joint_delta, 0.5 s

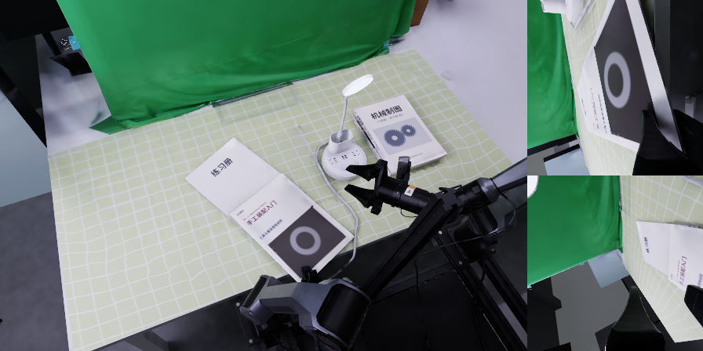R joints 86 75 -31 77 -48 57, 185 2 206, 76 57 -30, -42 8 -90, 52. L joints -142 116 -20 47 61 -90, 49 156 16, 86 -14 -49, -48 8 -87, 22. Camera -208 366 1040, 49 -17 -86, -33 -94 0

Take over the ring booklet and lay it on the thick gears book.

R500500500500500500499 L705204602575555715492
